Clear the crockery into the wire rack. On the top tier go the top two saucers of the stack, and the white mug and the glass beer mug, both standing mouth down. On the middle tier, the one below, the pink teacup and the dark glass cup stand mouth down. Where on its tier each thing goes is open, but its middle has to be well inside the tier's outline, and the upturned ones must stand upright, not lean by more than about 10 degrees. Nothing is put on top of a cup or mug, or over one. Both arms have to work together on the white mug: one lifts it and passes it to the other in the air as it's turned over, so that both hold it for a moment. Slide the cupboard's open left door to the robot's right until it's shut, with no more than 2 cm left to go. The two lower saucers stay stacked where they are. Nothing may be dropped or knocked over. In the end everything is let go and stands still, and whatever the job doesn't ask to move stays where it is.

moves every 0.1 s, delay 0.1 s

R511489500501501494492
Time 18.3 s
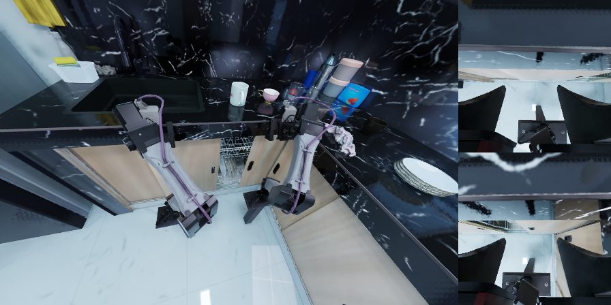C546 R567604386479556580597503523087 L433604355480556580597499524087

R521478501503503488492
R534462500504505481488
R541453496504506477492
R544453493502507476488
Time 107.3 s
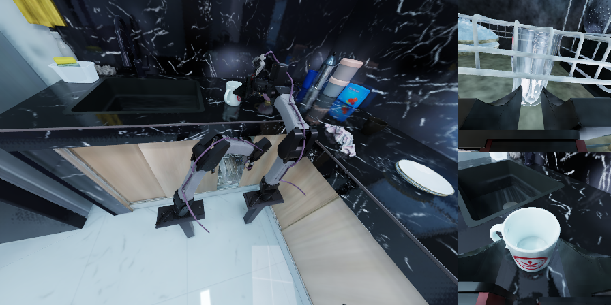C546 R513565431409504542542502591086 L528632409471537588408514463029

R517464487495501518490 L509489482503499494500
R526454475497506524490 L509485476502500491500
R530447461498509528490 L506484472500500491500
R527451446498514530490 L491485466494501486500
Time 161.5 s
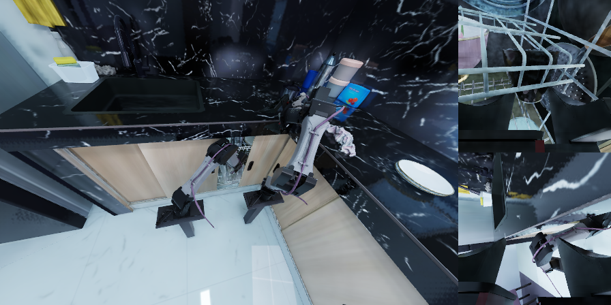C546 R545578384439538569550586497086 L500679425442522578426526438054

L506498502498504496490
L503498501499502497490
L500498498
L499498498
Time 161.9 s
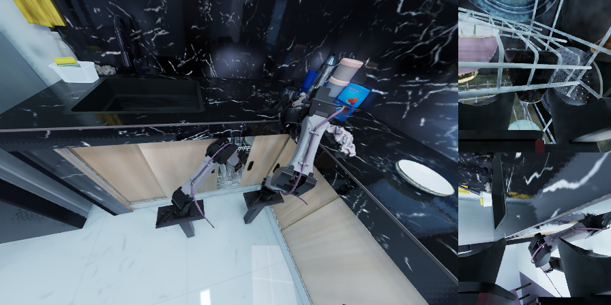C546 R545578384439538569550586497086 L502679426445526580425528440054

L499498498
L499498498
L499498498
L499498499
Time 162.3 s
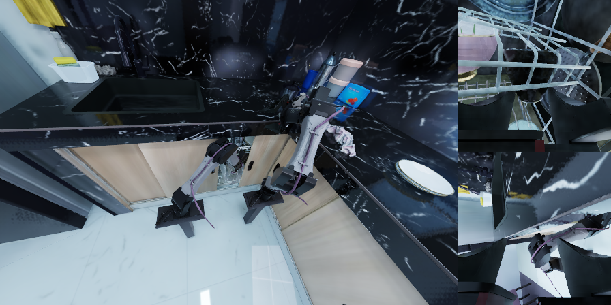C546 R545578384439538569550586497086 L501679426446526580425528440054

L499498499
L499498499
hold
L499498499
L499498499500500501514
L499499499500500501510
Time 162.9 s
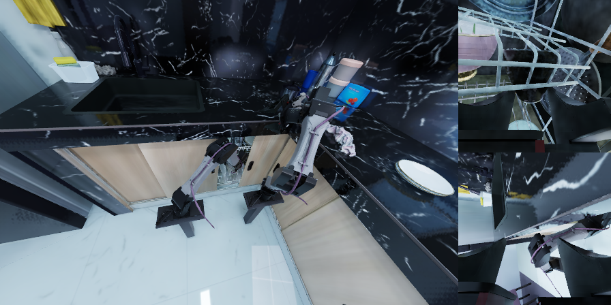C546 R545578384439538569550586497086 L501679426446526580426528440054

L499498500500500501508
hold
hold
hold
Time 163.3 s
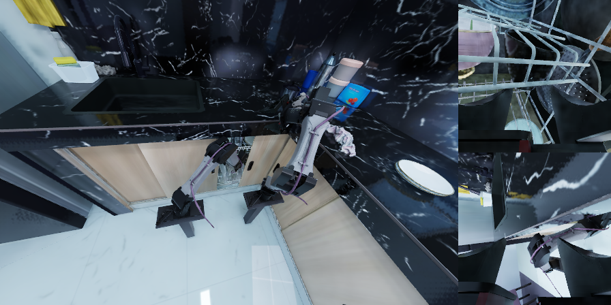C546 R545578384439538569550586497086 L501678426445526579426528439063

L501502501
L501502500
L504502496499502500500
L507503492499504499500
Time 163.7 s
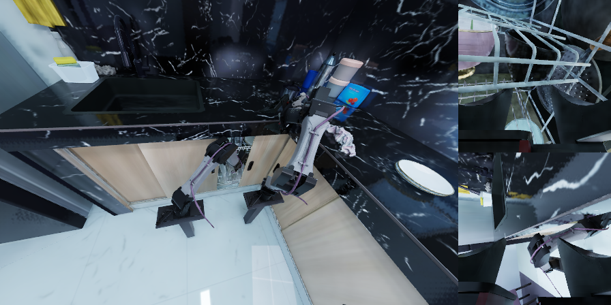C546 R545578384439538569550586497086 L501678426445525580426528440063

L508503489499505498500
L512504486498507498500
L515504486498508497500
L517504485498508497500
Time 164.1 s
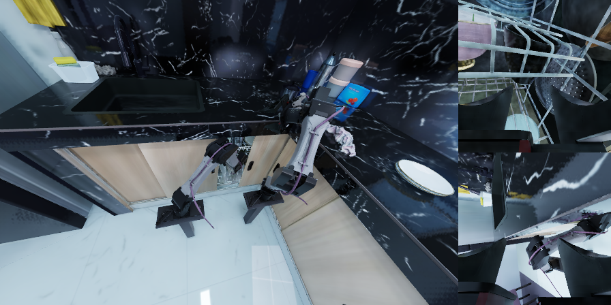C546 R545578384439538569550586497086 L502677422449526582424530443063

L518505483498509496500
L519506481498511496500
L524507475497515493500
L529507470496518491500
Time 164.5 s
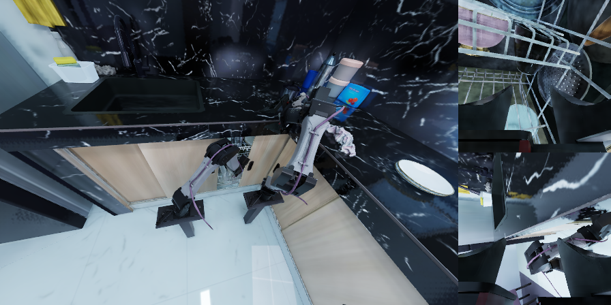C546 R545578384439538569550586497086 L507676416458528587420534451063

L527504471496517486500
L523500475497515481500
L509497481504503475500
L498496483509492471500
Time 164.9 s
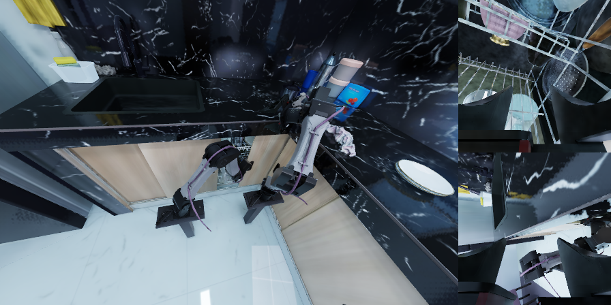C546 R545578384439538569550586497086 L514674407476532591420546462063

L495496473509488468500
L493493461509488467500
L492494449508492471500
L490500443507496475500
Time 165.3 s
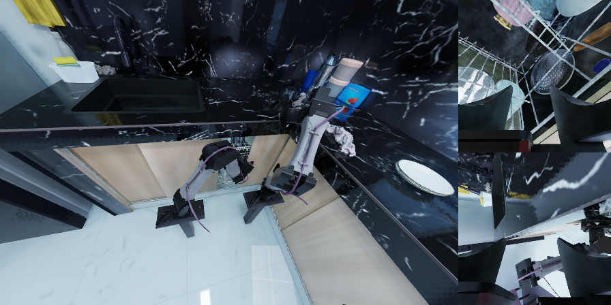C546 R545578384439538569550586497086 L513670396477532592439568460063

L476510446504499488482
L465516452502500499482
L457521461500502512471
L457523466499505519480
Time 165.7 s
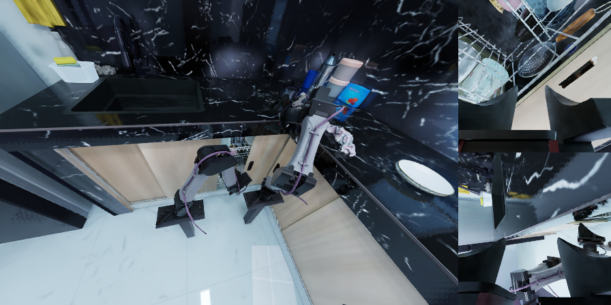C546 R545578384439538569550586497086 L503673379480531593440571463037

L465529479496508526471
L474536489493509532482
L481538497492508530483
L484535502493506524493
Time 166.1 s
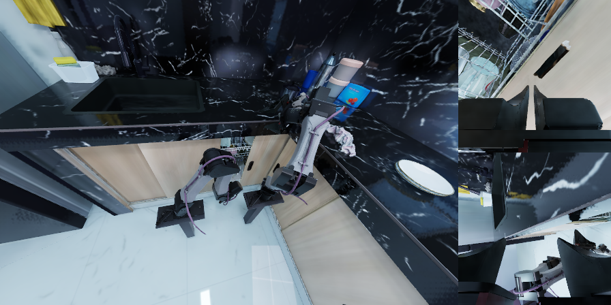C546 R545578384439538569550586497086 L495680374483529594426559468000

L489525502494503516500
L491519501494502514500
L495513499495502509500
L494513499495501507500
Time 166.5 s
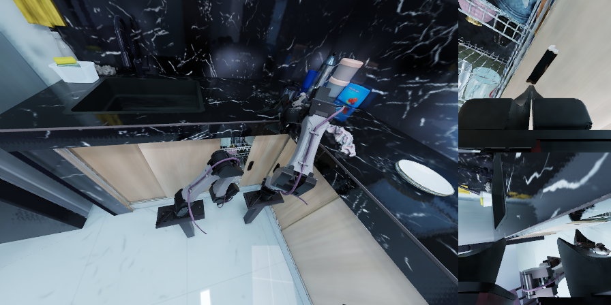C546 R545578384439538569550586497086 L494683375482529594420551469000

L494513499496500505500
L494513499496500505500
L495511499497500504500
L497507499
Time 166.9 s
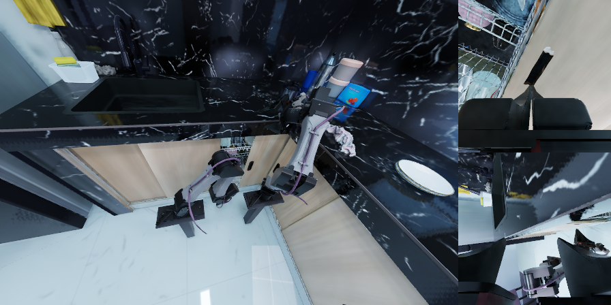C546 R545578384439538569550586497086 L493686375481531593418547468000

L499503500
hold
hold
hold
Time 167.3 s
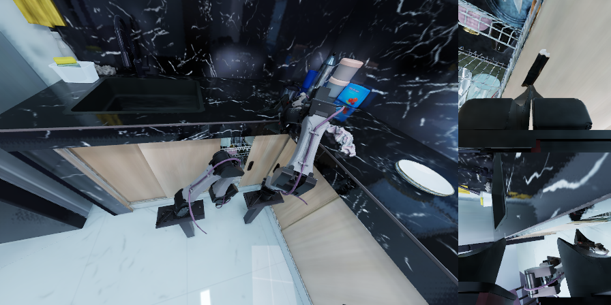C546 R545578384439538569550586497086 L492686375481532593417546468000

L499502504499501502500
L497504507498501504500
L496504511497502505500
L497503512498502505500
L497502514498503504500
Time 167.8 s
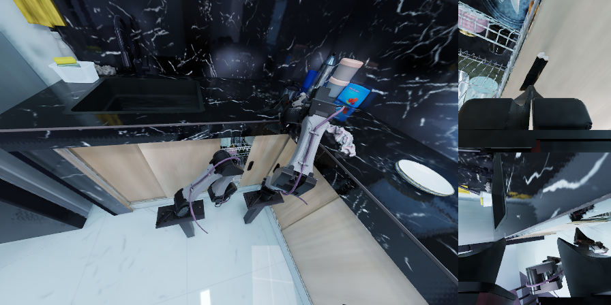C546 R545578384439538569550586497086 L491687378480532593418546467000

L497502515498503504500
L497500517498502503500
L498500517499502502500
L501498512501502499500
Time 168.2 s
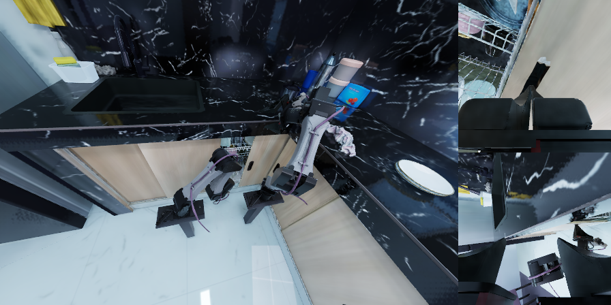C546 R545578384439538569550586497086 L489687383480532592418545466000

L504498507501502498500
L512497505500503497500
L520496506500504495500
L534495509499507493500
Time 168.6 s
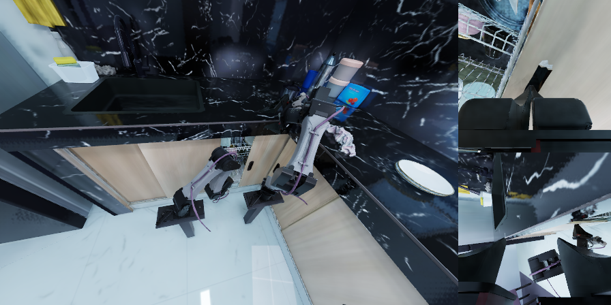C546 R545578384439538569550586497086 L489688385481533592417545467000

L547491512500509490500
L560488516500512486500
L574486518499515483500
L580485518497517482500
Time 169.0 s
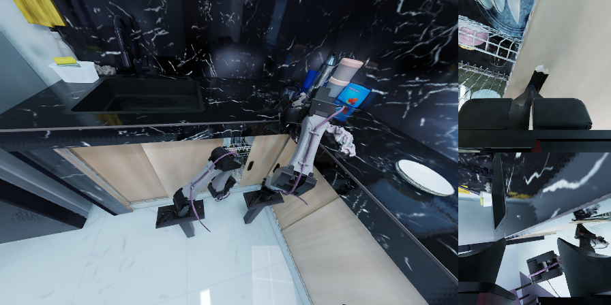C546 R545578384439538569550586497086 L494690387481537591415540466000

L582484517496517482500
L581484517496517482500
L580483517496517482500
L579483516495516482500
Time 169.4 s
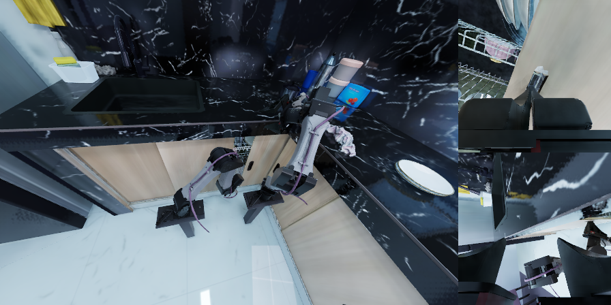C546 R545578384439538569550586497086 L512691391493544590413541474000

L579482516495516482500
L573482514495515483500
L567482513495514484500
L556482511496511485500
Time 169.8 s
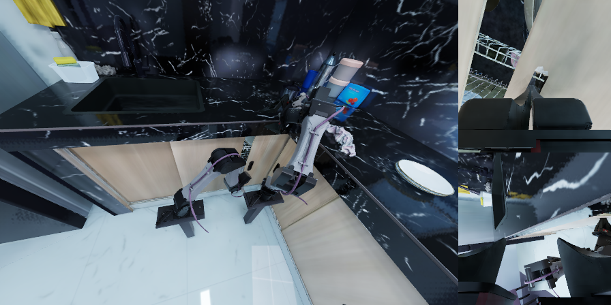C546 R545578384439538569550586497086 L527691394504550587411542480000

L548482510497509486500
L538483508499507486500
L531483507500505487500
L527483507500504487500
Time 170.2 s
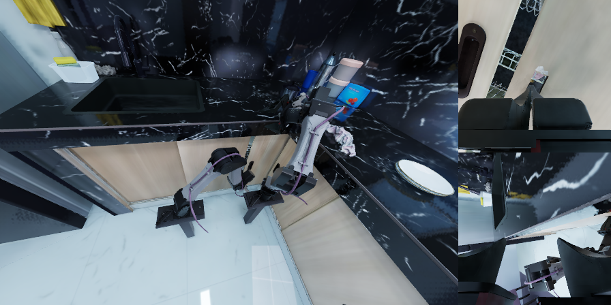C546 R545578384439538569550586497086 L533691395508553585411543482000

L526483506501504488500
L525483506501503488500
L525483506501503488500
L523483506501503489500
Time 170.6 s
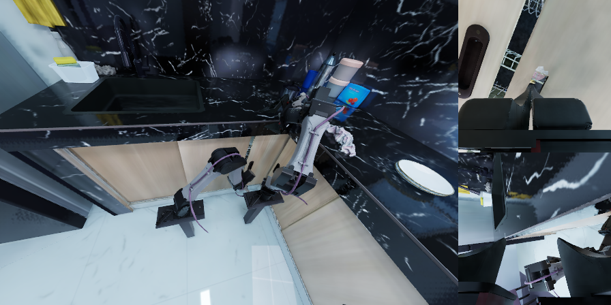C546 R545578384439538569550586497086 L534691395510553584411543483000

L519484505501502490500
L512484505502500492500
L507485504503499494500
L503486504503498496500
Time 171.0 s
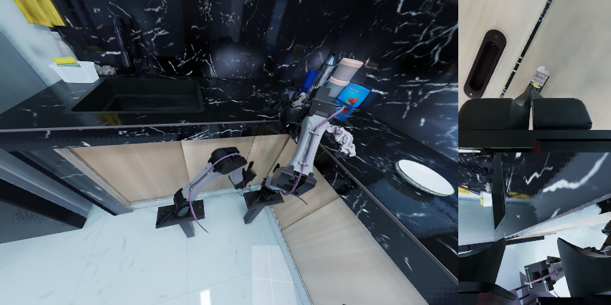C546 R545578384439538569550586497086 L539691395517554582414549485000

L502487504503498497500
L501487503503498498500
L501487503503498499500
L500488504503499499500
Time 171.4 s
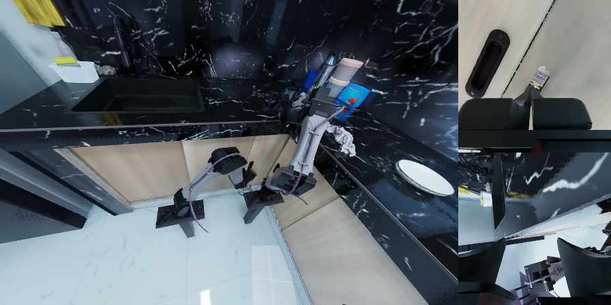C546 R545578384439538569550586497086 L539691395517554582415551484000

L501488503503499500500
L500488503503499500500
L500489503503499500500
L499492503503499501500
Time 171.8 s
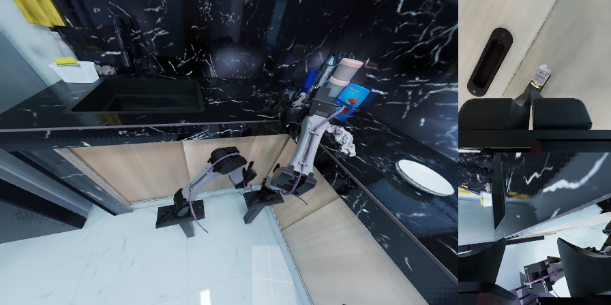C546 R545578384439538569550586497086 L540690395518554582416552485000

L498495503502499501500
L498495503502499501500
L498495503502499501500
L498495503502499501500
L498495503
L498495503
L498495503
L498495503
L498495503
L498495503
L496497494501501502500
L493498485499504503500
L485500475499506504500
L477508466497509506500
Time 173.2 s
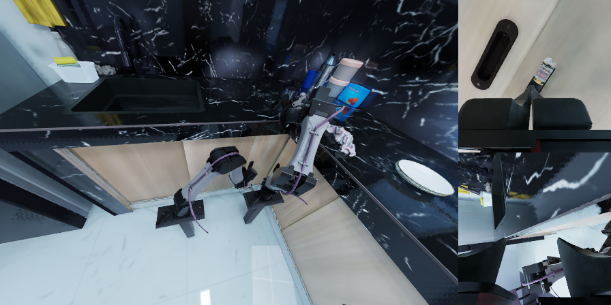C546 R545578384439538569550586497086 L540683395521550584418556487000

L466523463495509509514
L456529464495506512512
L450544464492505515522
L448555465490505517513
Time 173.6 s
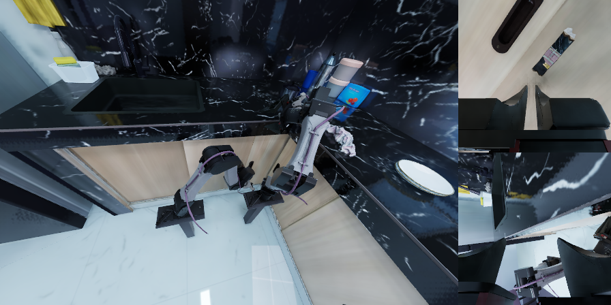C546 R545578384439538569550586497086 L535674389528541587423564495017

L459554470489505517508
L470550475489505516500
L477548478489505515500
L478548479489505515500
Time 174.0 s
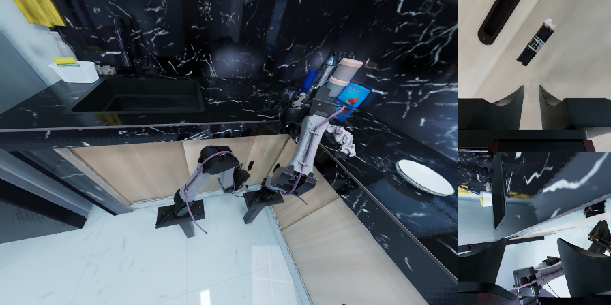C546 R545578384439538569550586497086 L530675387528541587423563495025

L477549479489505516500
L477549479489505516500
L481545481490505514500
L487538485492504511500
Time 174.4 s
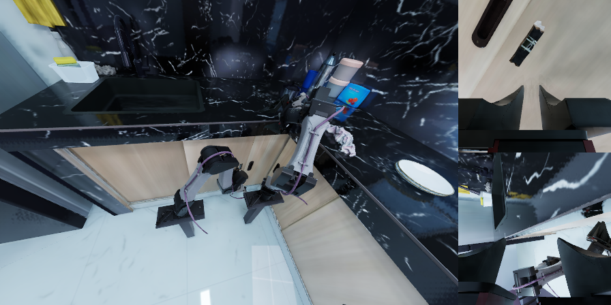C546 R545578384439538569550586497086 L527680384527546585419558494025

L491528490494503508500
L495515494496501504500
L498506498
L499502499
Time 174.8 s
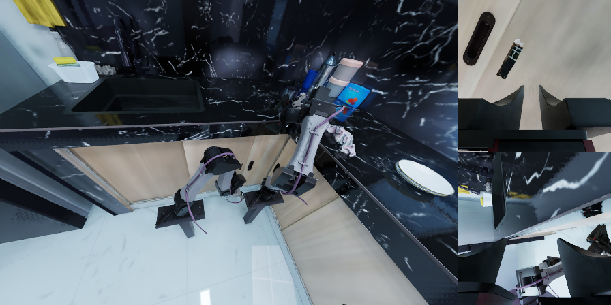C546 R545578384439538569550586497086 L525687382526553581415552493025

hold
hold
hold
hold
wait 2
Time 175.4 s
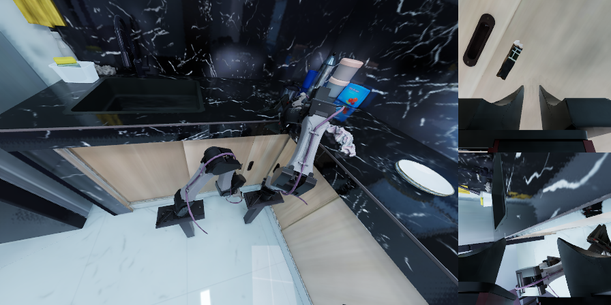C546 R545578384439538569550586497086 L525687381526553581415552493025

hold
hold
hold
hold
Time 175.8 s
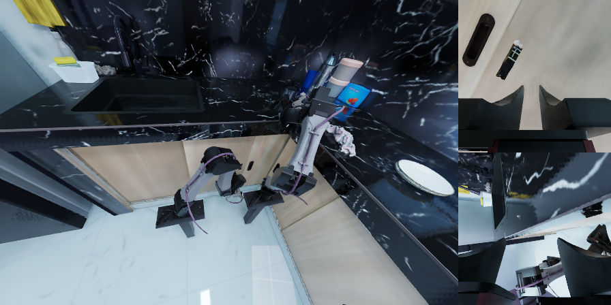C546 R545578384439538569550586497086 L525687381525553581415552492025

hold
hold
hold
hold
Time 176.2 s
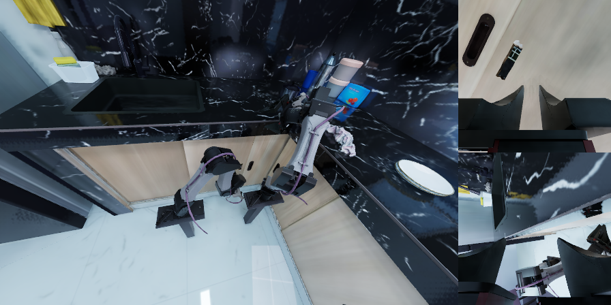C546 R545578384439538569550586497086 L525687381525553581415552492025

done
